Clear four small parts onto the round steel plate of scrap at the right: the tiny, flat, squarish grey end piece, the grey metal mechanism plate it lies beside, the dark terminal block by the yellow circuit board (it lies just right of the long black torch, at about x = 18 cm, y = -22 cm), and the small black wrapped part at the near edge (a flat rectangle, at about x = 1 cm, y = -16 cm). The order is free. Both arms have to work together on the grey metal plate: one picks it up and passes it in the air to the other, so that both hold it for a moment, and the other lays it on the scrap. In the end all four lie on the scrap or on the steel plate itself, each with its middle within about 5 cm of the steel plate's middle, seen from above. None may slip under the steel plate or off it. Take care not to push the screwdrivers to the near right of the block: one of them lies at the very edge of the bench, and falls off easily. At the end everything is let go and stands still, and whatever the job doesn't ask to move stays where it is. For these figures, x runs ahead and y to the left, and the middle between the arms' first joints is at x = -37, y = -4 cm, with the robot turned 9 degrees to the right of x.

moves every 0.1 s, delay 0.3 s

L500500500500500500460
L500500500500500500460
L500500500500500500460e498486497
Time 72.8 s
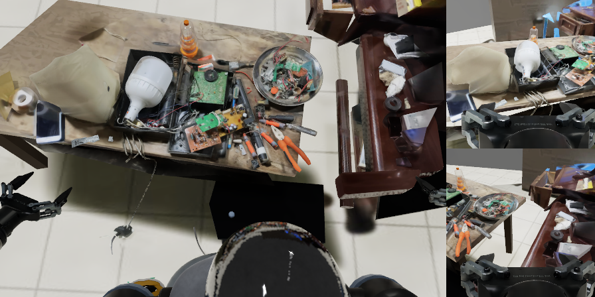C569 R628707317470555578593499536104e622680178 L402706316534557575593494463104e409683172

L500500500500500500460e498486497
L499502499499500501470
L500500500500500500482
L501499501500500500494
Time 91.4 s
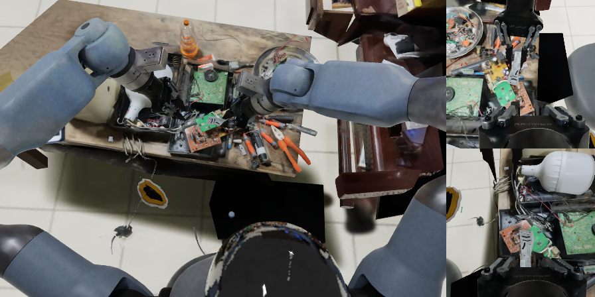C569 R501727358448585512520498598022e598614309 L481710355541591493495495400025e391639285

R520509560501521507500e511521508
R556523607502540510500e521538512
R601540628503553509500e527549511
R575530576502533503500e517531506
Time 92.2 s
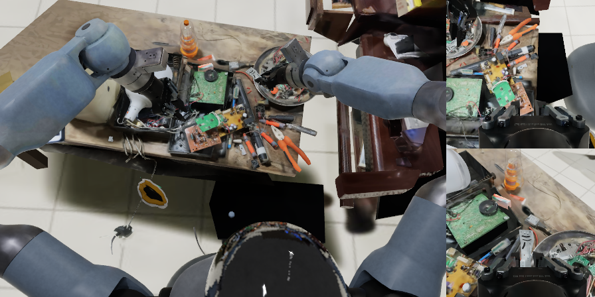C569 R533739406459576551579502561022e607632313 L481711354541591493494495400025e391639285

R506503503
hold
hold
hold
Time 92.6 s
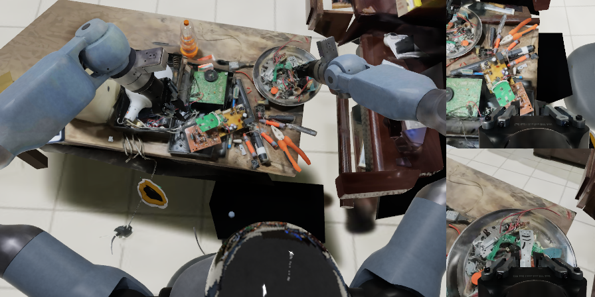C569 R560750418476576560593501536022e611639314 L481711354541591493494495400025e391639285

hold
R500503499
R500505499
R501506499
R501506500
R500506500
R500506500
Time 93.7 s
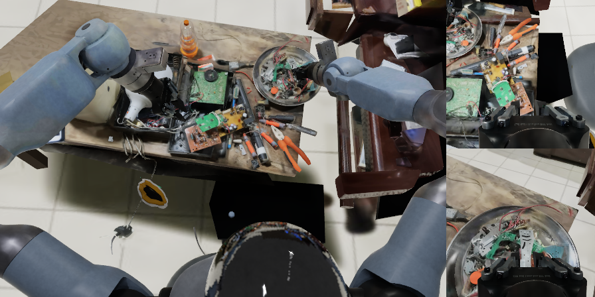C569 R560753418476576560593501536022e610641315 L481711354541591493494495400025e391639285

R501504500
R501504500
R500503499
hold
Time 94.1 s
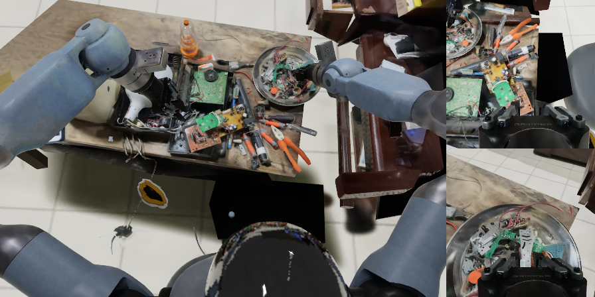C569 R560754418476576560593501536022e610642315 L481711354541591493494495400025e391639285

hold
hold
R500501500500500500514
R500501500500500500508
hold
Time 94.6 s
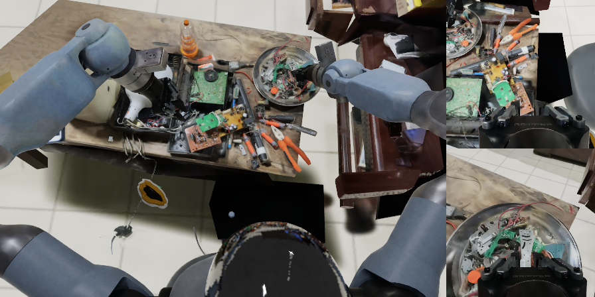C569 R560755418476576560593501536022e610642315 L481711354541591493494495400025e391639285

hold
hold
hold
R503482494
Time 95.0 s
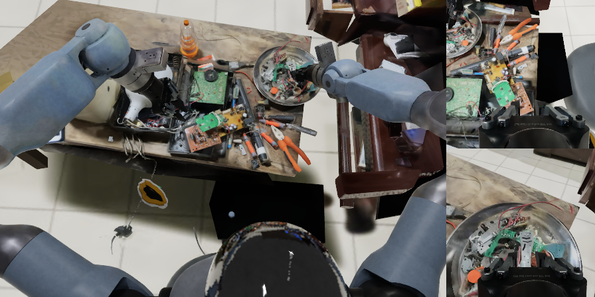C569 R560755418476576560593501536030e611641314 L481711354541591493494495400025e391639285

R505465489
R499461482497501499500
R490470474494502498500
R485473471493502498500
R486472471493503498500
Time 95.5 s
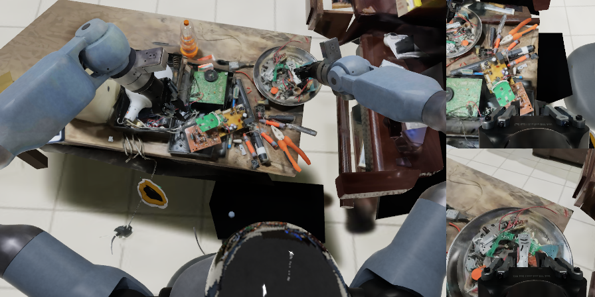C569 R562745414478578559594501534030e613635311 L481711354541591493494495400025e391639285

R486471472493503498500
R486472472493502498500
R491482484496501499500e492480494
R495493496e493489498
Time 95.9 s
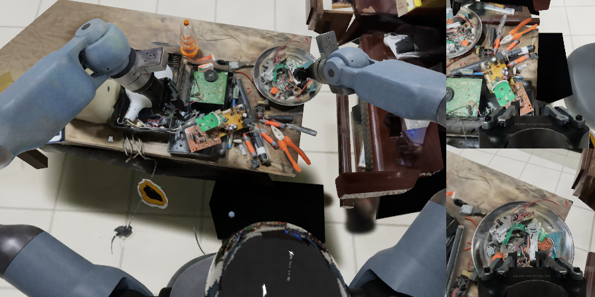C569 R557735402484585550596501529030e614626306 L481711354541591493494495400025e391639285

hold
hold
hold
R493505493e500501501
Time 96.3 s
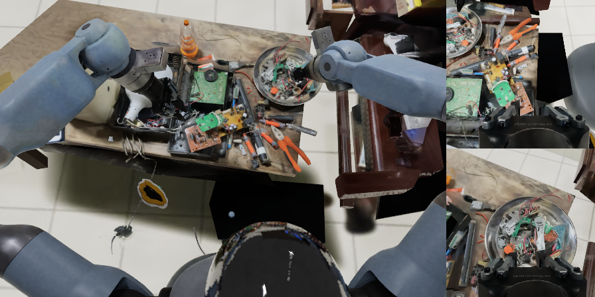C569 R555730398485587548596501529030e612621305 L481711354541591493494495400025e391639285

R476516477497500500500e498506505
R454531451493499500500e495512511
R440539426491498500500e492516515
R440541405488498499500e492519516
R449536395487498498500e492521516
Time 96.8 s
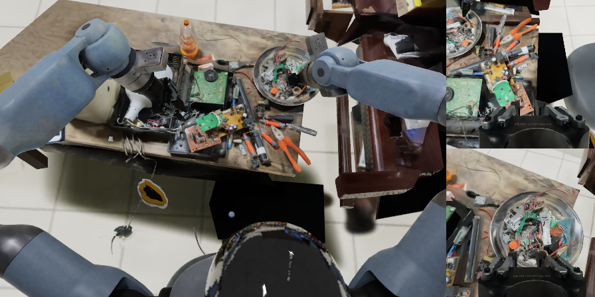C569 R547736390486588545596501527030e611623307 L481711354541591493494495400025e391639285

R462527398487498496500e492521514
R476517413489497496500e493518512
R486508444493497497500e496511507
R495503476497499499500e498505503
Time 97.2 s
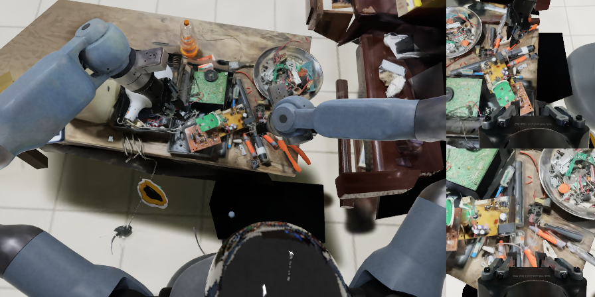C569 R528750352491595530596501526030e608630312 L481711354541591493494495400025e391639285

R498501495
hold
hold
hold
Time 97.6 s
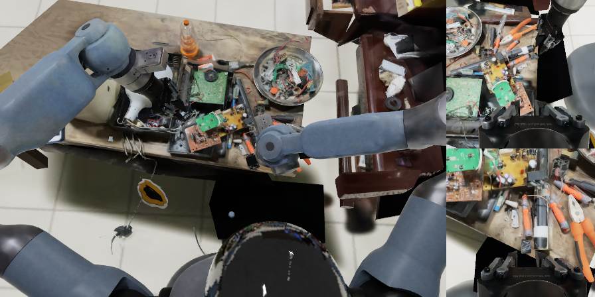C569 R525752338493597524596500528030e606634315 L481711354541591493494495400025e391639285

R500502499501500500500
R500504499503500501500
R500505498503500501500e509515500
R501505497503500501500e511518500
R499505497503500501500
R499505497503500501500
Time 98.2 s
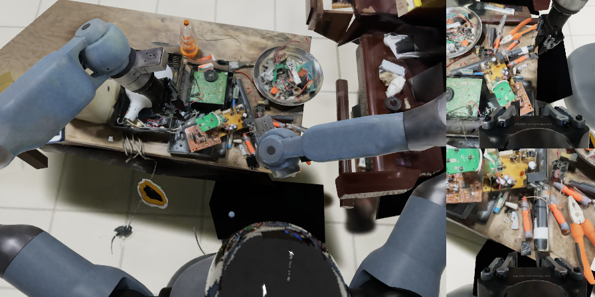C569 R525753338492596528596500528030e607635315 L481711354541591493494495400025e391639285

R500505498503500501500
R501506497502500501500e507514499
R501505498502499501500e508515499
R499505498
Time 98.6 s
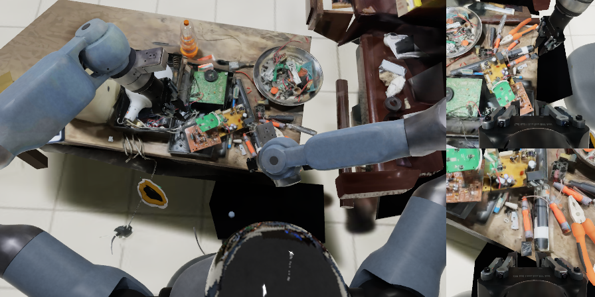C569 R525755338490594533596500528030e610640315 L481711354541591493494495400025e391639285

R499504499
R499504501
R500505502
R500505501
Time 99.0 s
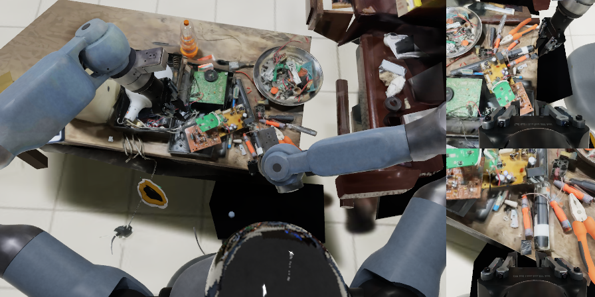C569 R525757337489593534596501529030e611643315 L481711354541591493494495400025e391639285

R500505501e501510501
R500505501e501510501
R500505501
R500503502
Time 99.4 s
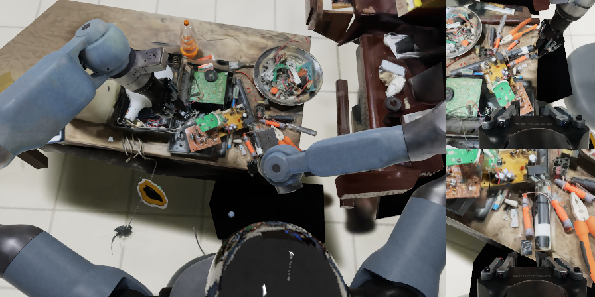C569 R525759338489593534596501529030e611645315 L481711354541591493494495400025e391639285

R500503501
R500503501
R500503501
R500502501
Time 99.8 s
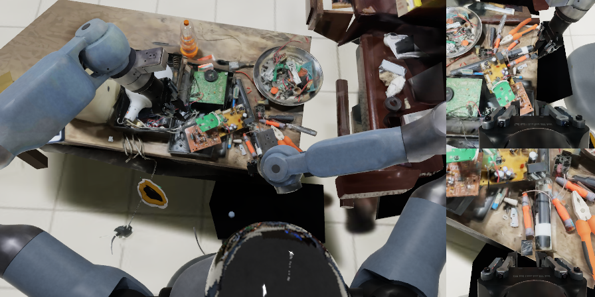C569 R525760338489593534596501529030e611647315 L481711354541591493494495400025e391639285

R500502500
R499502500
R500503500
R500503501e501507500
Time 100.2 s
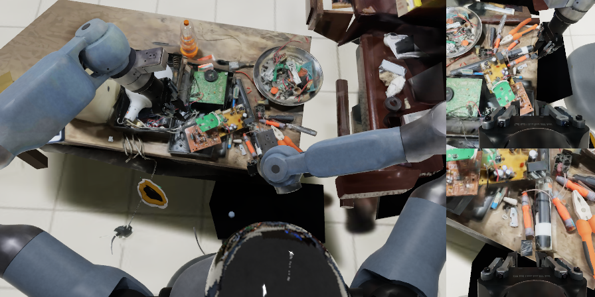C569 R525761338489593534596501529030e611648316 L481711354541591493494495400025e391639285

R500503501e501507500
R500503500
R500500500
hold
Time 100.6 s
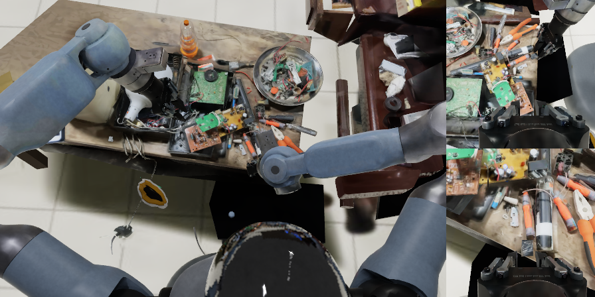C569 R525762338489593534596501529030e611649316 L481711354541591493494495400025e391639285

hold
hold
hold
R500501500
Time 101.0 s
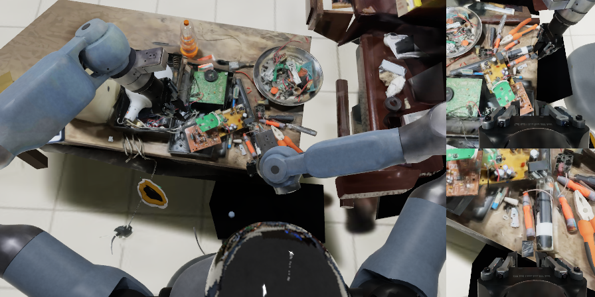C569 R525762338489593534596501529030e611649316 L481711354541591493494495400025e391639285

R500501500500500500495
R500501500500500500495
R500501500500500500495
R500501500500500500495
R499501499500500500495
R499501499500500500495
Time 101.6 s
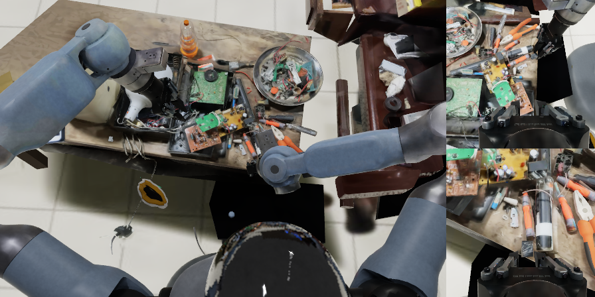C569 R525762338489593534596501529025e611649316 L481711354541591493494495400025e391639285

R500501499500500500495
R500501499500500500495
R500501499500500500495
R500500499500499500495
